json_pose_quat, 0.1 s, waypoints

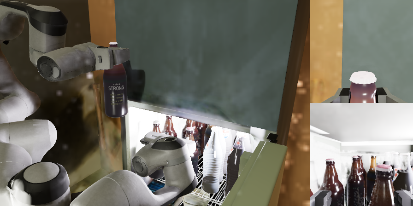R 573 -210 243, 82 57 -6, 57 -82 -1, 77. L 353 -127 594, 82 57 9, 57 -82 0, 29. Camera 84 -994 684, 43 85 -31, 89 -45 0
{"right": {"position": [0.573, -0.210, 0.243], "rotation": [0.210, -0.695, -0.215, -0.653], "gripper": 0.077}, "left": {"position": [0.353, -0.127, 0.594], "rotation": [0.220, -0.645, -0.203, -0.703], "gripper": 0.029}}

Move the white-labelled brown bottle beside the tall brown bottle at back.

{"right": {"position": [0.581, -0.219, 0.247], "rotation": [0.174, -0.692, -0.180, -0.677], "gripper": 0.078}, "left": {"position": [0.353, -0.127, 0.595], "gripper": 0.000}}
